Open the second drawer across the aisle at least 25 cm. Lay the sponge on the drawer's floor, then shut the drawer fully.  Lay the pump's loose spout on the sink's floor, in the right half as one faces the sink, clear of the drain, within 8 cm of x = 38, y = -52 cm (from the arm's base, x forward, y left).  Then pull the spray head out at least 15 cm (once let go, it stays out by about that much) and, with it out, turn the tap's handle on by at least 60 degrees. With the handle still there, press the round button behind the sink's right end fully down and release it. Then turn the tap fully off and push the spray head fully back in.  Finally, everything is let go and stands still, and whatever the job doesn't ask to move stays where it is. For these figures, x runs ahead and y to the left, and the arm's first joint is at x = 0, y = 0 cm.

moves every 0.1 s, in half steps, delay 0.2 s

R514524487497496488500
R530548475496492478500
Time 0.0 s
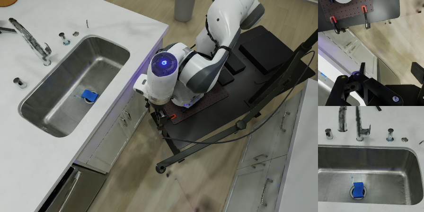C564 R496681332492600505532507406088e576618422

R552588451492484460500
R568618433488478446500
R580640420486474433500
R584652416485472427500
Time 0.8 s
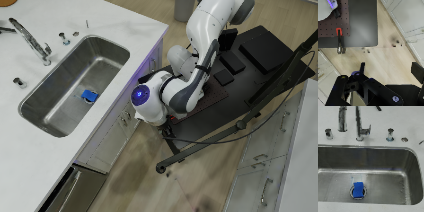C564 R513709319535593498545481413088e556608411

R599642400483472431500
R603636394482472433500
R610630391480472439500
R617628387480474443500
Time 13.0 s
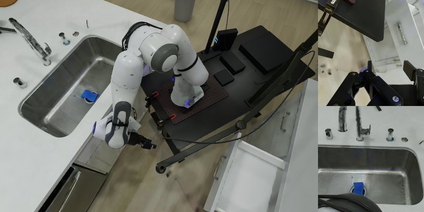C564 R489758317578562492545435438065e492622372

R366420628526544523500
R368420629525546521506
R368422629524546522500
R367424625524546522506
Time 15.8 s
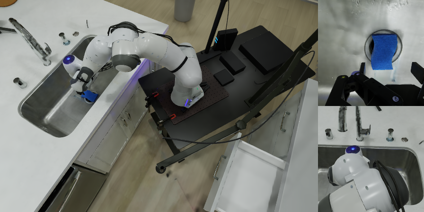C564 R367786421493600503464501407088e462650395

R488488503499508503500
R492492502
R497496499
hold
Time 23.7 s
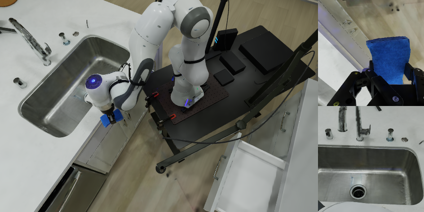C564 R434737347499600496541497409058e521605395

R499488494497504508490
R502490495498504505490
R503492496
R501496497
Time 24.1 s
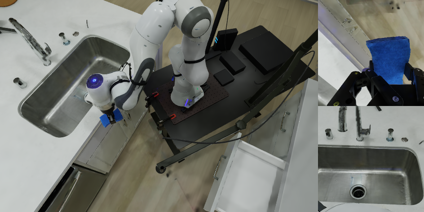C564 R434736347497600496540497409058e522605396

hold
hold
hold
hold
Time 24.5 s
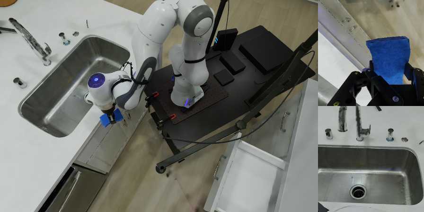C564 R434735346495600495539497408058e523605397

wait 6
R519504480500492504490
R543504460498484510490
R584506425498472519490
R618504400496462524490
R648498382496454529490
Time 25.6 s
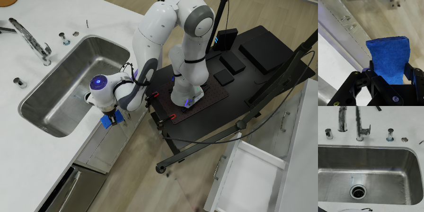C564 R437737342492600495545499411058e525605396

R661492377495450531490
R664490378494450534490
R661492382492450535490
R658494385493450532490
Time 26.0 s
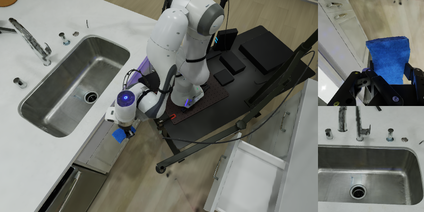C564 R458739321479597490566506425058e531604395

R655496387494450529490
R646500389494452525490
R644500388494452520490
R642504384493454514490
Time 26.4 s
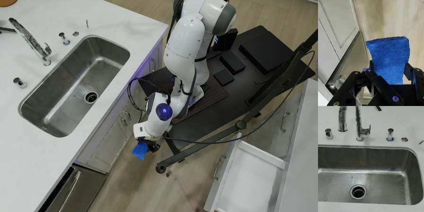C564 R482739304470593481581514443058e537604393

R645506376494454507490
R650512372493454499490
R653516370494456492490
R656522371495458485490
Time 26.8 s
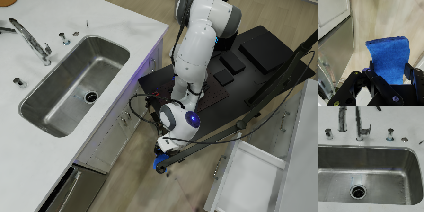C564 R509740287469589468593521469058e537605386

R658526372497458479490
R666530373499460474490
R672536377501460469490
R679540382501460464490
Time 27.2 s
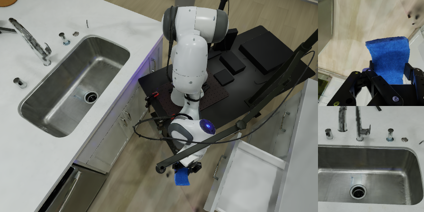C564 R530741272482590459598515488058e526608377

R681546386504458461490
R680550390504456458490
R680556390505454455490
R685558390506454453490
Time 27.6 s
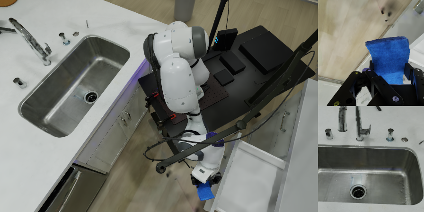C564 R557743257506590457600497508058e511618362

R690558392507454450490
R694570400509454458490
R693582411511454468490
R672614443517458494490
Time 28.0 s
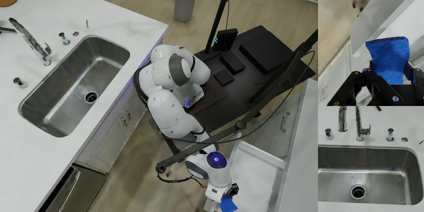C564 R586749242537585463591473531057e501641342

R653636472521460517490
R619650503524466542490
R590654522524470560490
R565644529521474568490
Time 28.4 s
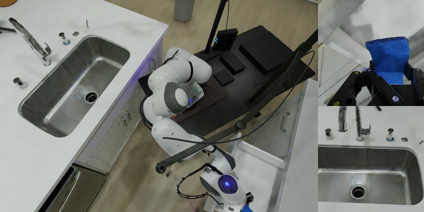C564 R608765238542588479584470545057e508661328

R549632528518478567490
R530614517513484551490
R516606506508490536490
R501592497506496522490
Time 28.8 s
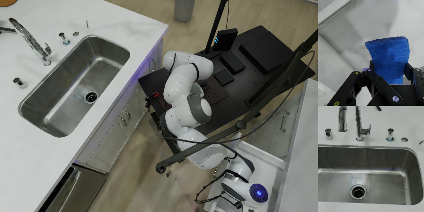C564 R617783244518598490585489552057e526667321

R491584495506498513490
R488558494504500509490
R493536494503498507490
R497518495501496506490
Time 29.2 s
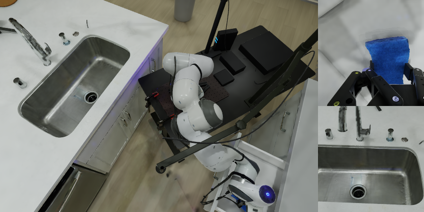C564 R619797245509599493585496553057e537674319

R500508496501494506490
R501506497501494506490
R502508499501494506490
R501508502501494506529
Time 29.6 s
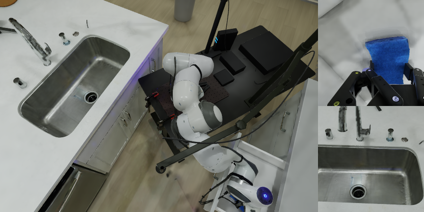C564 R618798244509599493585496553057e537676319

R499506503503496505529
R499502503504498503529
R496500502503500501521
R496500502502500499511
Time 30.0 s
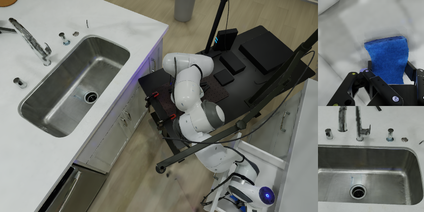C564 R619799244506600493584499555070e539676319

R496500502
R497500504
hold
hold
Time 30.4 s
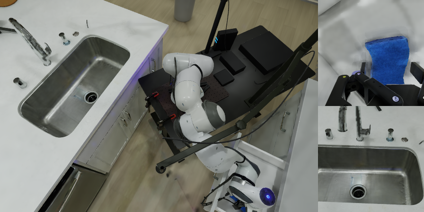C564 R618799244506600494584499555086e540676319

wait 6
R502500504
R502498504
R502498504
hold
hold
hold
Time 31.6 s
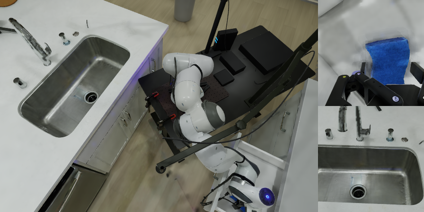C564 R618799244506600494584498555086e539676319

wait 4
R501468497494496487500
R503436496490494474500
R495386503484490457500
R482348509479486446500
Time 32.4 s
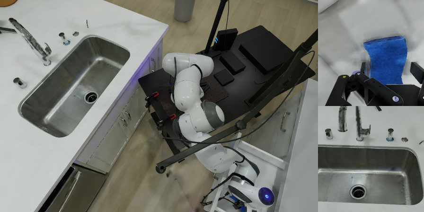C564 R620796244512599492583494555086e535674320

R451332537477484447490
R427330566478486453490
R399352599482488467481
R383374622484490476488
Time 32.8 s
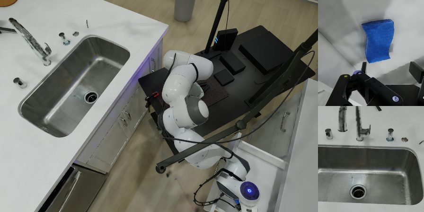C564 R617773243541590483576477561076e516665325

R375388632486492484478
R371396634486494489488
R366424634483494488471
R364452633482492484482
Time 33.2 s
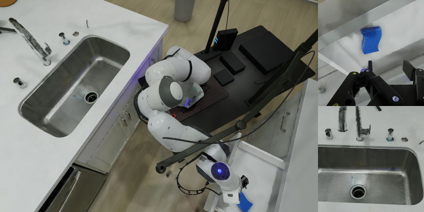C564 R600755258554581478570471565052e492653340

R380518621480490481464
R403570603481488474474
R440604575482488471469
R475618550482488467479
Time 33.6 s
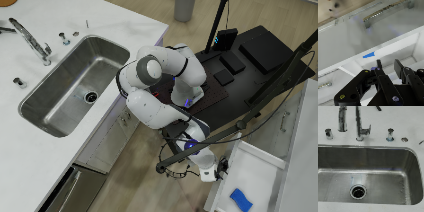C564 R579755278560576474566472570020e475651358

R521608512485490467489
R554596483484492470500
R571578458486494476500
R575568444487496482500
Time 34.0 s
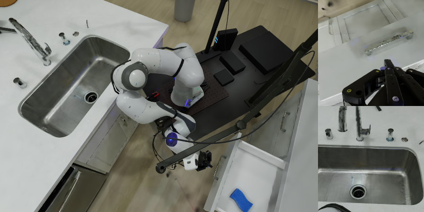C564 R574770287569568474559468574000e465664364

R565550445488496488500
R550534452490498494500
R536522459492498497500
R527516463494500501500
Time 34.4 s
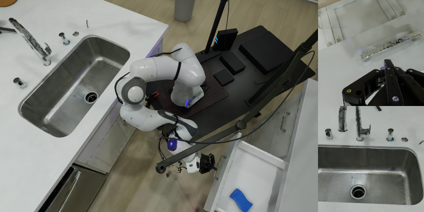C564 R584778283576559474554465576000e465681358

R524512467495500503500e531502454
R525512468
R518512474
R511512477
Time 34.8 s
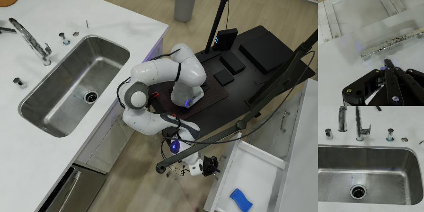C564 R587778281577558473553466577000e468684354

R504512480
R499512483
R499512485
R499512485
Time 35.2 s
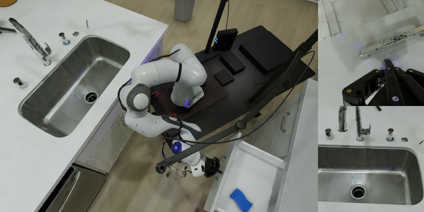C564 R589778280577558473553466578000e470684351

R500510487
R502506490
R504502494
R505500496
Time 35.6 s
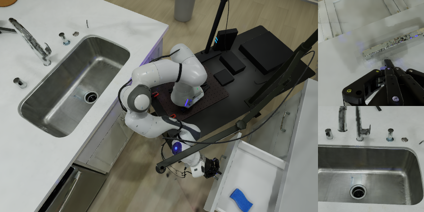C564 R588780278576559472554467578000e470684351

R504498498
hold
hold
hold
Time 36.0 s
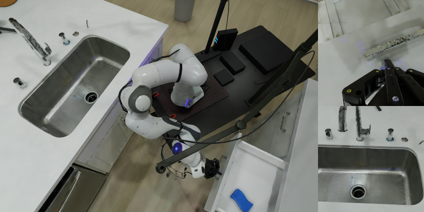C564 R589780278576559472554467577000e471684350

hold
R507498497
R514498493
R530498484
R544498477
R565498465
R583498456
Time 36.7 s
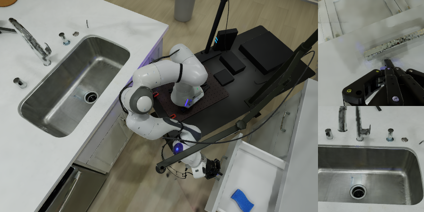C564 R591780277576559472554467577000e474683346

R571498462
R576498460
R578500459
R579504456
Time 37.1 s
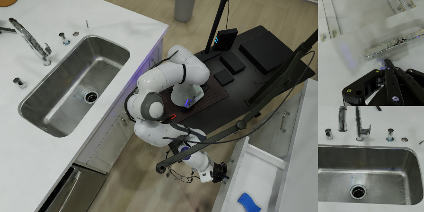C564 R602779271576559472553468578000e484681337

R559506466
R562506462
R563506461
R569510454
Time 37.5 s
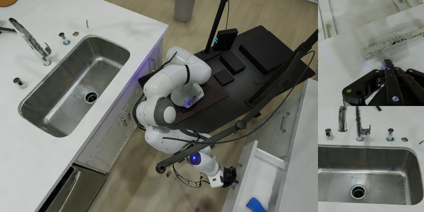C564 R613779266576559473553468579000e495680329

R555510463
R563510459
R569510454
R578512450504504498500
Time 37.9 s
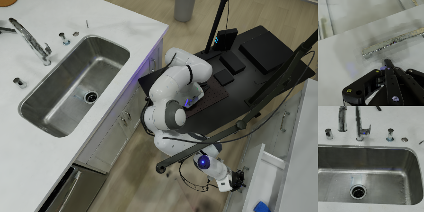C564 R622778261576559473553469579000e504680325

R562514458505504497500
R569514454505504497500
R572518451505504497500
R550522461505504497500
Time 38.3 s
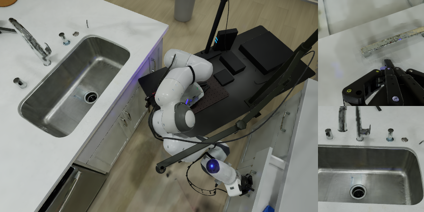C564 R633777256576559472553470579000e513681322

R550524461507504497500
R548524462508504498500
R532528469508504498500e524542495
R528528471506504499500
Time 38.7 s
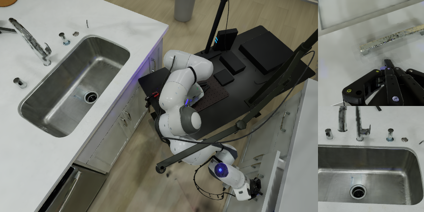C564 R641776252576558472553470580000e519684320

R525528473
R521528475
R519528475
R510528480
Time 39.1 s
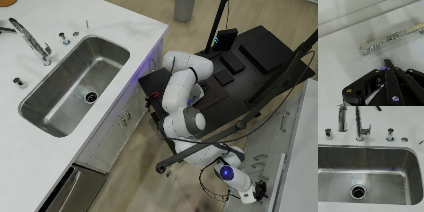C564 R647776248576558471554468578000e524686319

R507528481
R506528484
R506530484
R506530484
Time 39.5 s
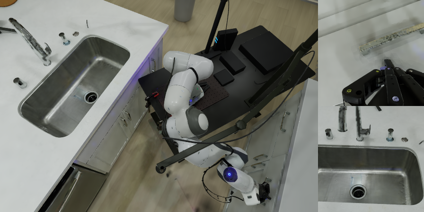C564 R650776247576558471554468578000e526687319

R508530483
R508530483
R506530484
R506530484
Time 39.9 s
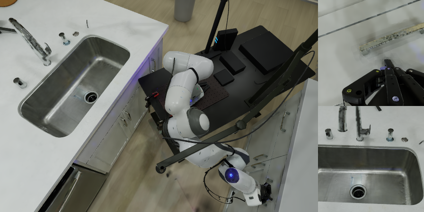C564 R652776246576558471554468578000e527688319

R506530484
R506530484
R506530484
R506530484
R506530484
R506530484
R506530484
R506530484
R506530484
R506530484
R506530484
R475526499
R447520514505502502500
R394516539510506506500
R344512563516510510500
R292516583527520520500
R259516594536528529500
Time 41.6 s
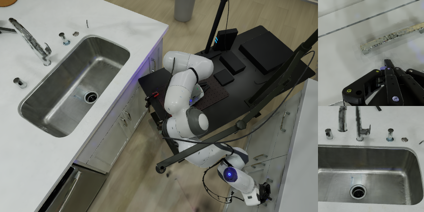C564 R647775247576557470555468577000e524683320

R245514601544534537500
R243510606548538541500
R243506611549542543500
R245506616550542545500
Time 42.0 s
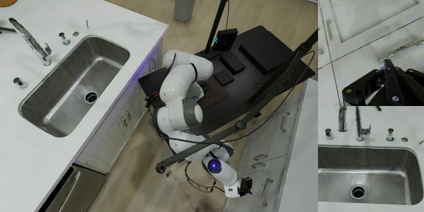C564 R622776254568566468566464566000e516668323

R247510624552544544500
R248512628554544543500
R253510632551546542500
R256508635550546540500
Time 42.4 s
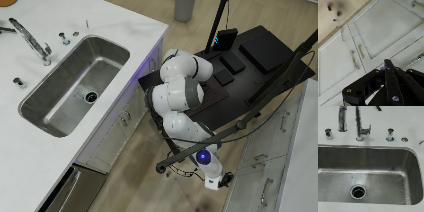C564 R586775265546584471585467541000e511642336

R264502642547550540500
R270496646547550538500
R278490654543552535500
R285484657540554534500
